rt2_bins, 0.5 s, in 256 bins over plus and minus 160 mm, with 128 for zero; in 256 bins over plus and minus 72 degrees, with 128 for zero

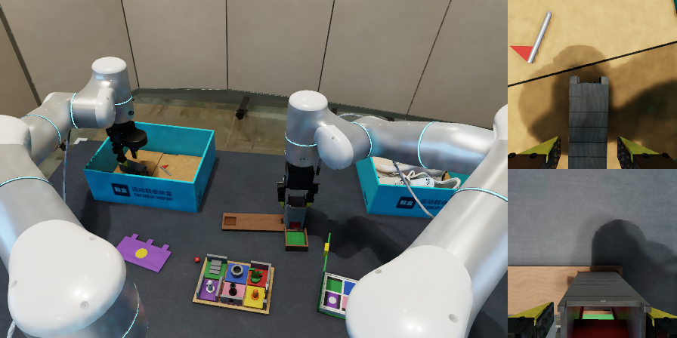R 783 -109 93, 1 0 -100, 7 -100 0, 70. L 967 500 70, 1 0 -100, -94 34 -1, 50. Camera 15 -3 911, 75 3 -66, 7 -100 4

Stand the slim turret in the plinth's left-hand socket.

0 128 128 128 128 128 128 49 128 128 104 128 128 128 111
